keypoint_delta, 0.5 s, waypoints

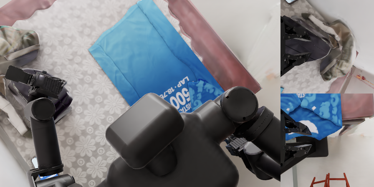R 361 1451 26, 0 100 0, 55 0 -83, 36. L -418 1356 252, -44 89 15, 31 -1 95, 44. Camera 1505, 0 99 16, 100 0 0

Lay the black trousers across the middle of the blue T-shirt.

R500500500497500504502500496 L502514501500501494503500502
